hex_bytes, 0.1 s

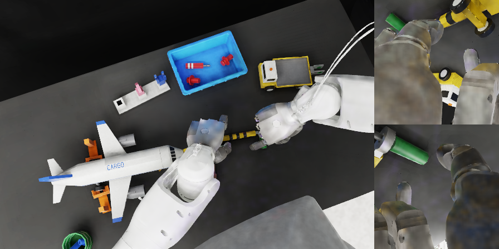R 219 959 154, 1 100 -6, 99 0 14, 44, tips -46 -72 198, -42 -125 197, -19 -80 96, 0 -82 92, 20 -87 81. L 101 946 163, 34 94 6, -18 0 98, 34, tips -45 79 197, -42 120 197, -17 78 100, 1 80 93, 21 83 84. Camera 998, 0 98 20, 100 0 0

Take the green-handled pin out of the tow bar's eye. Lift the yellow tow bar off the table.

80080080080080080081C8008008008008008008008008008008008008008008007FF7FB8078008008009FB800800800800800800800800800800800800800800800
